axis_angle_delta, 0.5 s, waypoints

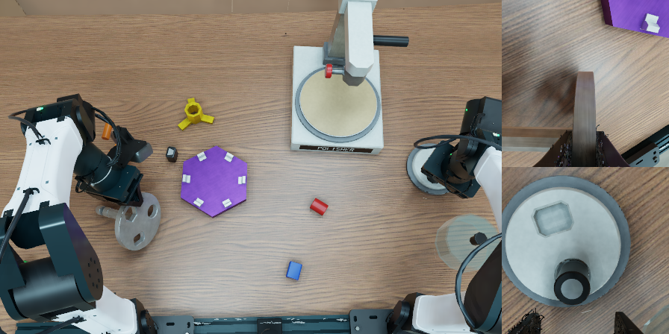R 290 -359 71, 16 -15 -98, -63 -78 2, 42. L 247 259 98, -23 -33 -91, -32 -86 40, 12. Camera 26 45 903, 33 -1 -94, -3 -100 1

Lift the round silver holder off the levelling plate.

right position: 0.6 0.0 1.4; rotation: -0.32 -0.95 0.00 2.1; gripper: 4.2
left position: -0.1 0.2 -1.6; rotation: -0.34 0.93 -0.16 1.6; gripper: 0.0
